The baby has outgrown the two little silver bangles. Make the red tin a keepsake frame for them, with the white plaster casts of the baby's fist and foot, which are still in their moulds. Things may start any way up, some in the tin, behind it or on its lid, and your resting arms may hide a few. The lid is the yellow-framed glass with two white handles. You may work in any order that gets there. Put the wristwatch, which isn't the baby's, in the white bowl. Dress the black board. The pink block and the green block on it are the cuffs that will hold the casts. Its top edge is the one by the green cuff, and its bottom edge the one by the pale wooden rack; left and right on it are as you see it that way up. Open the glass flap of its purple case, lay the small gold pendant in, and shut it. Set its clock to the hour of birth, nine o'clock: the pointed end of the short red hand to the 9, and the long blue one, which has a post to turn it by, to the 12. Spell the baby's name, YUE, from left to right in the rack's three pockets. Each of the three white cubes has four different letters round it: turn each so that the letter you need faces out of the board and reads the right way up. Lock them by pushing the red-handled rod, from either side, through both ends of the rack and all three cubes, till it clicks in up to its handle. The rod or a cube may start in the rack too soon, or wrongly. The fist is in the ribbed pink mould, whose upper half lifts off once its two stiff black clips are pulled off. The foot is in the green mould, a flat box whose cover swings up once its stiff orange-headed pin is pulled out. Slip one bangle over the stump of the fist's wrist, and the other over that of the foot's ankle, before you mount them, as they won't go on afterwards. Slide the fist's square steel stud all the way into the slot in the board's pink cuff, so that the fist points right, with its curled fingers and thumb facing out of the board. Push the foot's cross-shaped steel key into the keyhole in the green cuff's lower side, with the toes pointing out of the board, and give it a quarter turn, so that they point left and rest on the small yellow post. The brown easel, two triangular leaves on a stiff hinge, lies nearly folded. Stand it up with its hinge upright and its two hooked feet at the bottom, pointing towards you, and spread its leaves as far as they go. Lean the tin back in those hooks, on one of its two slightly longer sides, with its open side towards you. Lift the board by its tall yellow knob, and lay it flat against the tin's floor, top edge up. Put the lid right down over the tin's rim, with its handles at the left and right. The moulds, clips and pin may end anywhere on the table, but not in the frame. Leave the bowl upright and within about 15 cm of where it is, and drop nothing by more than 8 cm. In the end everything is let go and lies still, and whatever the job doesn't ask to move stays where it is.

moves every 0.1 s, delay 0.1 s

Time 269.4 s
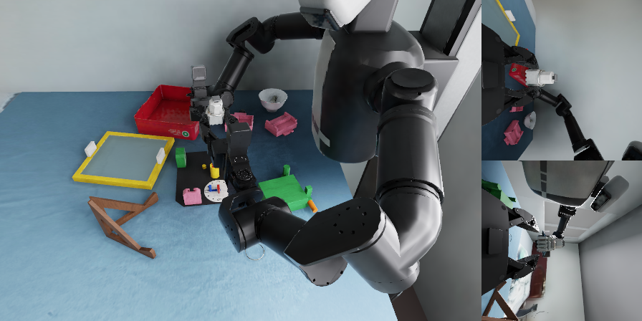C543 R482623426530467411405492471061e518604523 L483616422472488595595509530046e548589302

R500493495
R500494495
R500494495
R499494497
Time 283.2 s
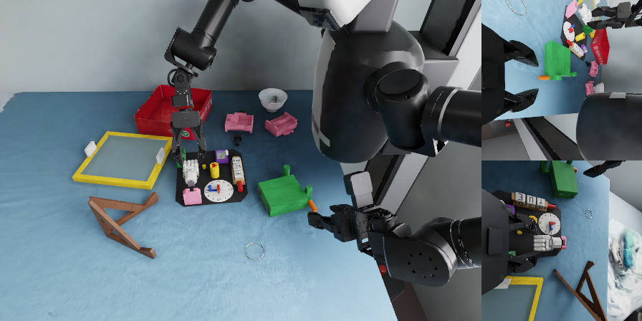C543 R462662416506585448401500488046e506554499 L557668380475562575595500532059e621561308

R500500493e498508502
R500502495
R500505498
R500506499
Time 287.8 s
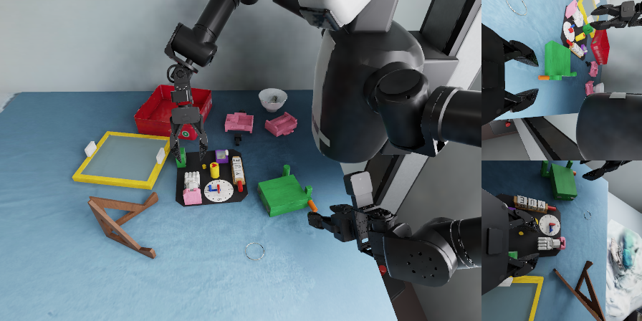C543 R462658418506585448401500488056e507556505 L557668380475562575595500532059e621561308

hold
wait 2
R495499512503493502500
R490498523506486505500
R484497528507485507500
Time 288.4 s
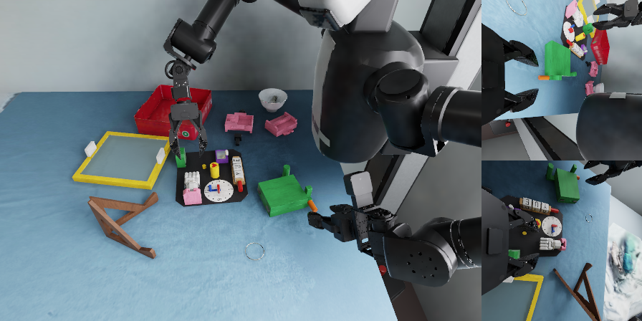C543 R461657421508587451402498480056e507555505 L557668380475562575595500532059e621561308

R485497527507485507500
R485498528507485507494
R485498528507484506494
R485498528507484506488
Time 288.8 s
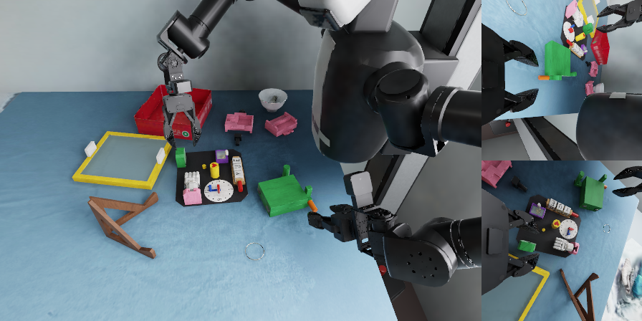C543 R456656432510592462410492457054e508554505 L557668380475562575595500532059e621561308

R485499528506485507491
R487500528507485506487
R487499529507485506491
R486499527507485506487
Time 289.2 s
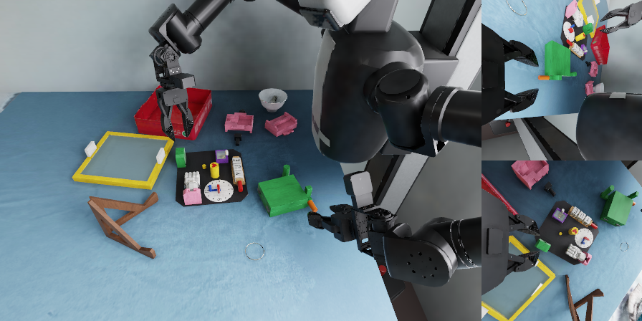C543 R451656442509596472422490438043e507554504 L557668380475562575595500532059e621561308

R486499528507485506491
R486499528507484506494
R486499529507484506500
R486499528507485506500
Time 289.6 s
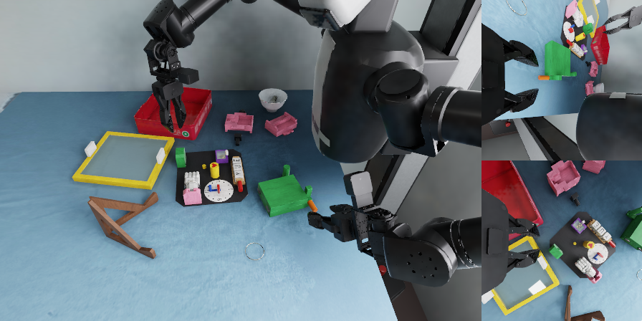C543 R446655453506599484440490420032e507556504 L557668380475562575595500532059e621561308

R486499528507485506500
R491499516503491504500
R492499514503493504500
R493499517504490504500
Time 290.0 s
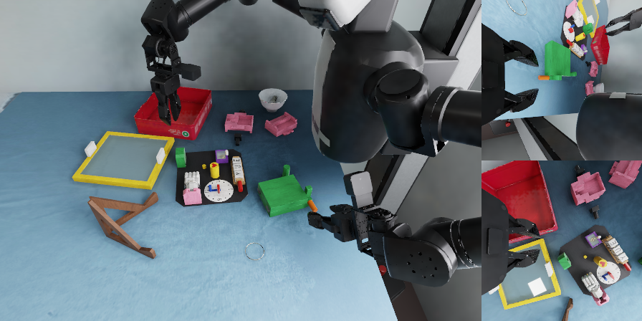C543 R441654463500600493459494409031e506557503 L557668380475562575595500532059e621561308

R491498517504491504500
R494499509502495502500
R496500507502496501500
R496500509502495502500
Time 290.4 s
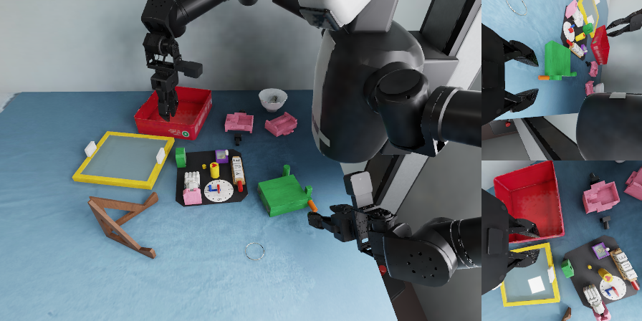C543 R438654468496600497469496405031e506557502 L557668380475562575595500532059e621561308

R496500508502495502500
R497499508502496502500
R496499506502497502500
R498499506501497501500
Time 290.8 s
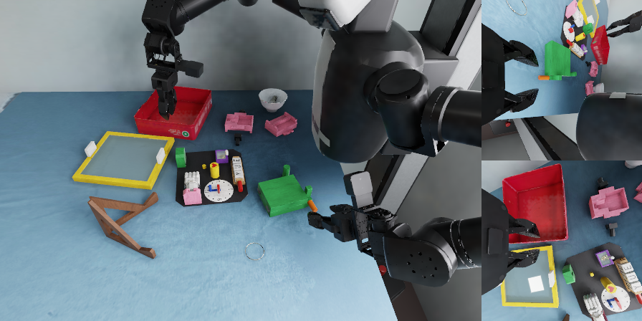C543 R437654472493600500476499403031e506557502 L557668380475562575595500532059e621561308

R497499506501497501500e500504504
R497499506501497501500
R499500502
hold
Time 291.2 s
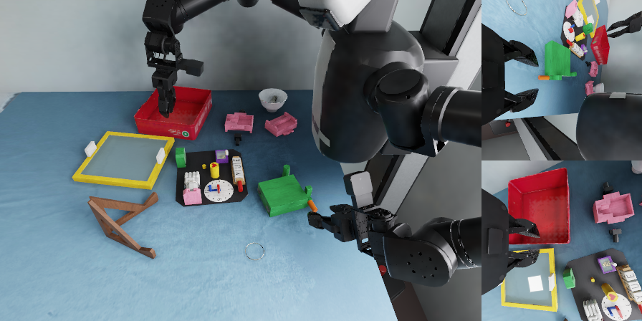C543 R436654474492600502480500402031e506558503 L557668380475562575595500532059e621561308

hold
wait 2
R498512499
R497525498
R499526498
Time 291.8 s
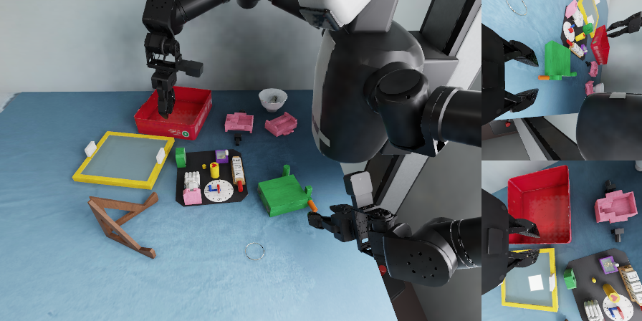C543 R435656474491600501480499402031e505560502 L557668380475562575595500532059e621561308

R500520499
R498515500
R499514500
R499513500
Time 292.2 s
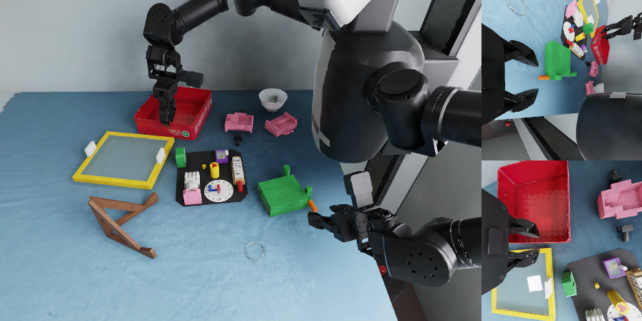C543 R435664473492600501480499402031e504565501 L557668380475562575595500532059e621561308

R498513501
R499510501
R500507501
R500503500501499500469
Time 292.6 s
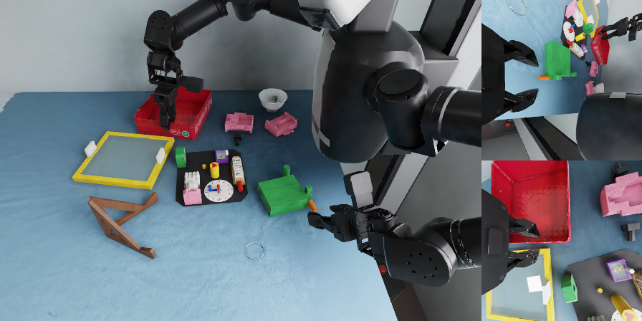C543 R434669473492600501480499402031e503567500 L557668380475562575595500532059e621561308

R500501500501499500469
R500500500500500500479
hold
hold
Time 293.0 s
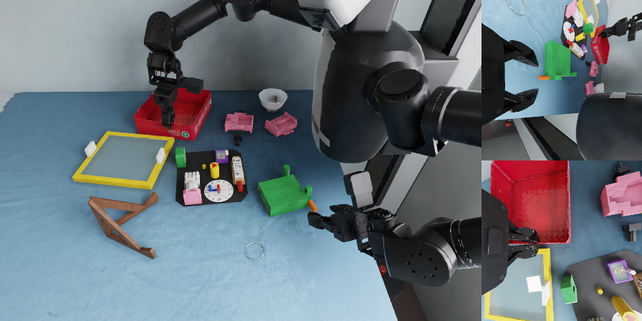C543 R434669473492600502481500402002e503568499 L557668380475562575595500532059e621561308

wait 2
R500492500
R500484500
R498478501
R498477501
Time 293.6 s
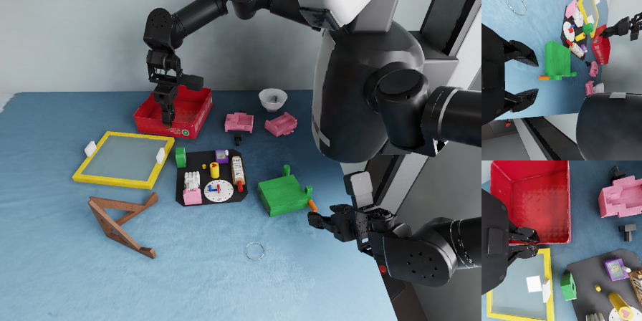C543 R435666473492600501481500402002e504566500 L557668380475562575595500532059e621561308

R498486500
R498494499e501500504
R499498499e501502504
hold
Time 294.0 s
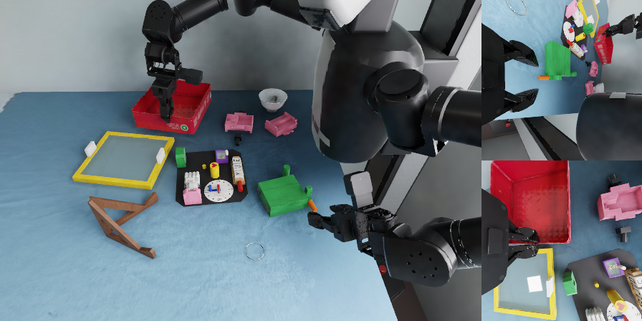C543 R434661474492600502481500402002e504564501 L557668380475562575595500532059e621561308

hold
hold
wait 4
R498486489496507500499
R497472477492514499499
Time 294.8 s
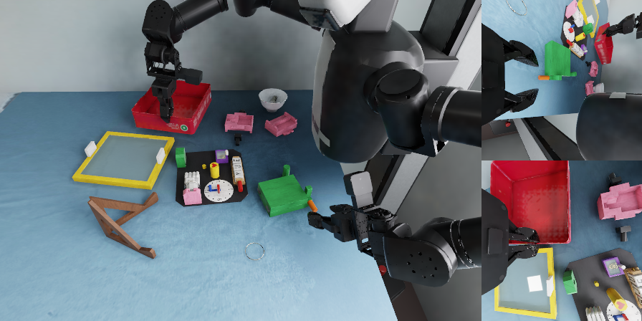C543 R434661473492600501478499402002e504564501 L557668380475562575595500532059e621561308

R495465471490516500499
R496467472491516500499
R497469473491516499499
R497469473491515499499
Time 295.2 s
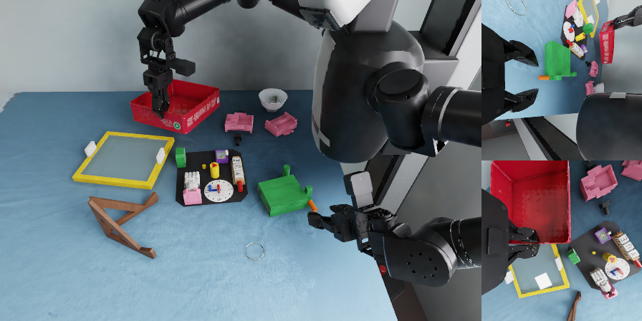C543 R433648462492599490456487411002e506558504 L557668380475562575595500532059e621561308

R497471475491516499499
R497472475491516499499
R497473476491516499499
R497474476491516499499
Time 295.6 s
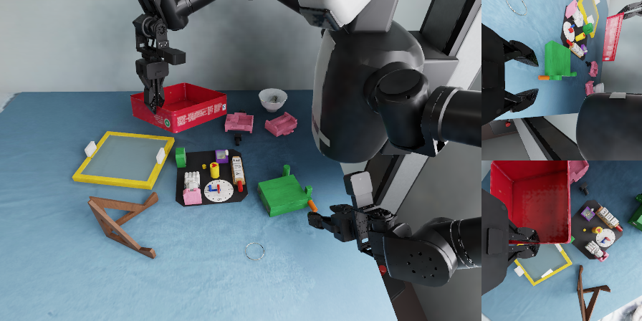C543 R431637452490597479435478427002e508553506 L557668380475562575595500532059e621561308

R497475477491516499499
R497476477490516499499
R497478478491516500499
R497480479491516500499
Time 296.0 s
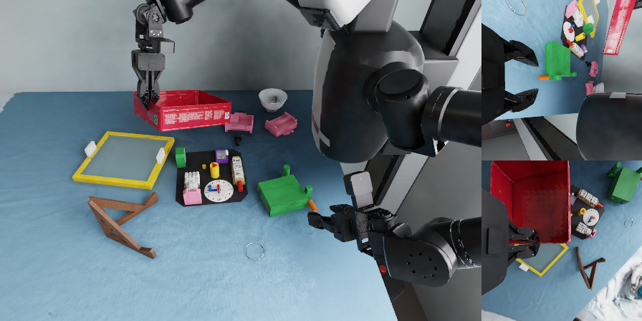C543 R429627443486594470419471449002e510548507 L557668380475562575595500532059e621561308

R498481479491515499499
R497481481491516499499
R497483481491516499499
R498484480492516499499
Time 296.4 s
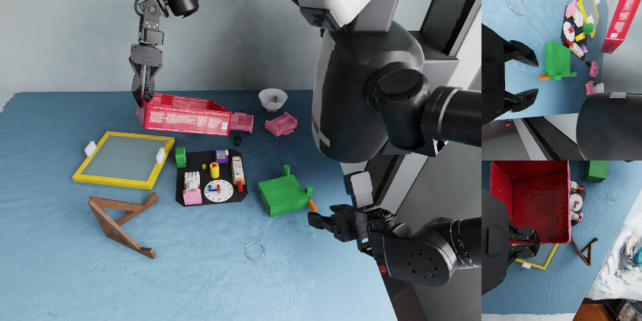C543 R428620436479590462409468474002e512544506 L557668380475562575595500532059e621561308

R497487481492516500499e503490493
R497487480492516500499
R497490484492516499499
R497491483492516499499
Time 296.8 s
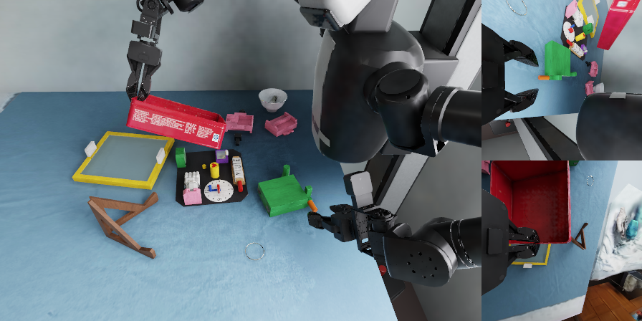C543 R426615429470586458406467502002e513541504 L557668380475562575595500532059e621561308

R497493482492516499499
R497495482492516500499
R497497483492517500499
R497499483492516499499
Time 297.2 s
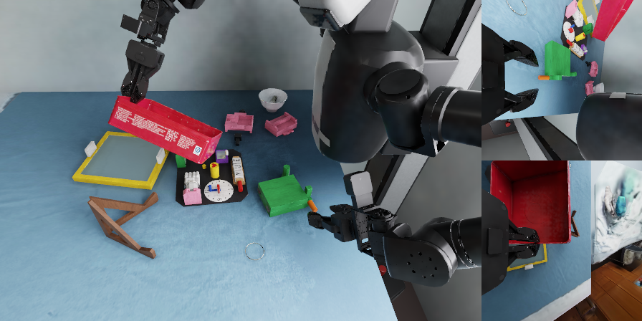C543 R424612423459581458409469529002e512541502 L557668380475562575595500532059e621561308

R497500482491516499499
R496502485492517499499
R496504485492516499499
R496505484492516500499
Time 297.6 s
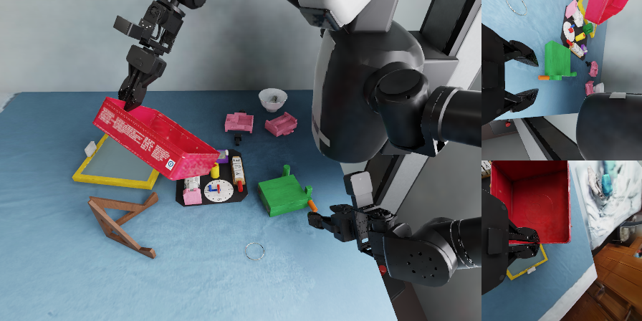C543 R422613417449576460420475554002e510544500 L557668380475562575595500532059e621561308

R495508484492517500499
R496510483492517500499
R496512484492517500499
R496514484492516500499
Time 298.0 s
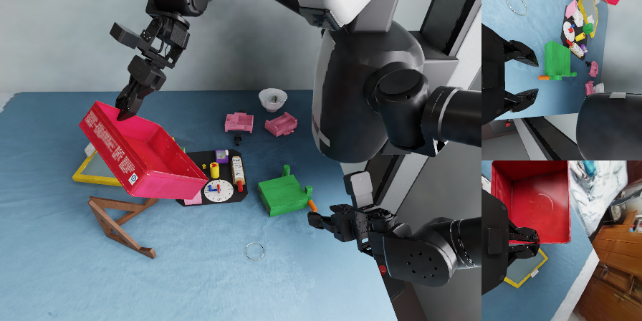C543 R419615412439572466437482576002e507550497 L557668380475562575595500532059e621561308

R496517483492516500499
R496519483492517501499
R497520484493516501499
R499520485494513500499
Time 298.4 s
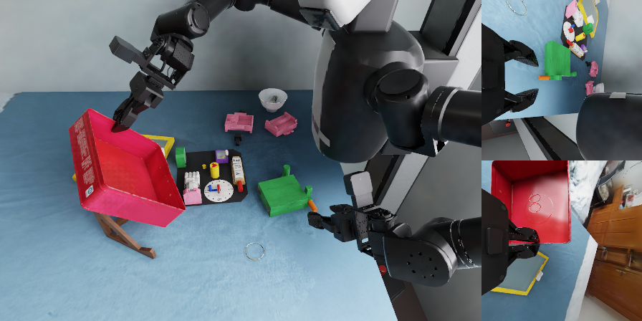C543 R416620407431567474456489589002e504557494 L557668380475562575595500532059e621561308

R499515488495509500499
R499511491496508500499
R498509494496507500499
R499508493497505500499
